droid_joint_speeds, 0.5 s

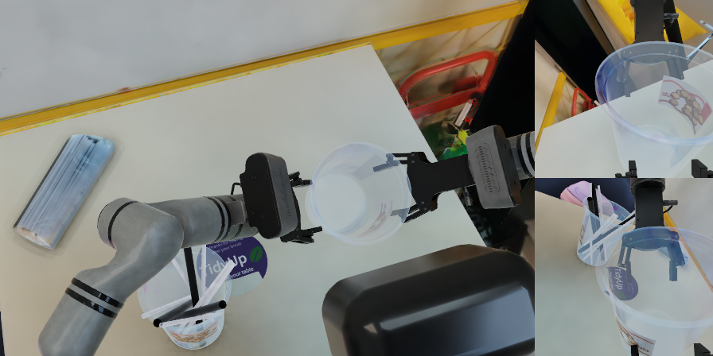R joints 10 91 -81 -95 -94 -79 90, 358 -173 162, 36 68 -64, 90 -8 42, 64. L joints -38 -101 110 93 111 59 -118, 369 -46 161, 23 -73 -65, -90 9 -42, 64. Camera -37 147 954, 50 -16 -85, -31 -95 0

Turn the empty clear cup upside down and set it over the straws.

[-0.29, 0.30, 0.08, -0.22, 0.17, 0.19, -0.67, 0.00, 0.55, 0.11, -0.16, 0.16, -0.58, -0.24, 1.17, 0.00]
